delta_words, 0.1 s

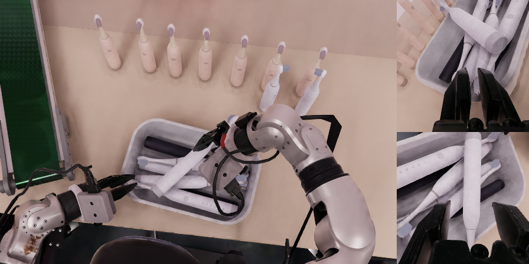R 13 856 199, -60 80 -9, -63 -40 66, 41. L -122 893 165, 82 37 43, 22 48 -85, 8. Camera 972, 0 96 28, 100 0 0

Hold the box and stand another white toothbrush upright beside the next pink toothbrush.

R left 1 down 5 away 3 tipaway 1 tipleft 1 close 6 L left 2 down 7 near 2 tipnear 1 tipleft 1 open 1
